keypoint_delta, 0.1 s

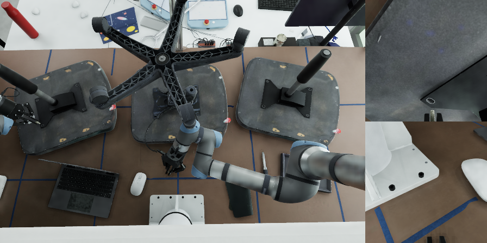R -75 1111 107, -35 74 -57, -85 0 52, 13. L -753 1025 351, 49 84 -22, 41 0 91, 13. Camera 1131, 0 95 32, 100 0 0

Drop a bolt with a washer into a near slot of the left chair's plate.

R500500500489499506510499493 L501504499495500489505500511
